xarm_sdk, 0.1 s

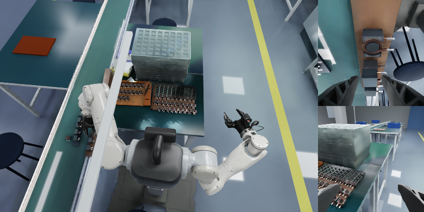R 355 -410 259, 90 35 -26, 36 -93 -1, 82. L 193 473 57, -59 -2 -81, 2 -100 1, 34. Camera -195 -9 1243, 49 3 -87, 9 -100 2
right.set_servo_cartesian([355.0, -410.0, 259.0, -178.4, -74.7, 19.7])
right.set_gripper_position(850)
left.set_servo_cartesian([192.5, 473.5, 57.1, 179.6, 36.2, 0.8])
left.set_gripper_position(348)

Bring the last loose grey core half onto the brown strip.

left.set_servo_cartesian([197.1, 485.9, 83.4, 179.4, 34.0, 2.0])
left.set_gripper_position(452)
